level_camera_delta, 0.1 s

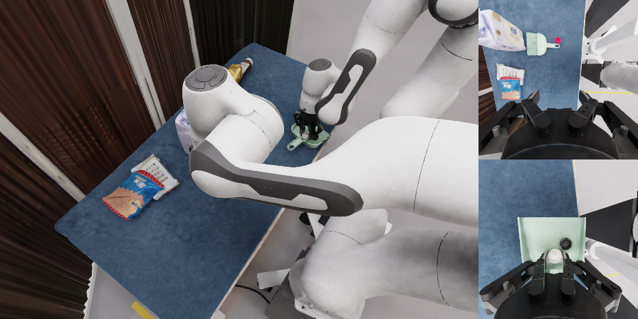R 267 909 722, 6 100 -3, 70 -6 -71, 29. L -52 637 365, 0 100 2, 83 1 -55, 85. Camera 936, 0 83 55, 100 0 0

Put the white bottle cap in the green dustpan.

R499500500500500500477
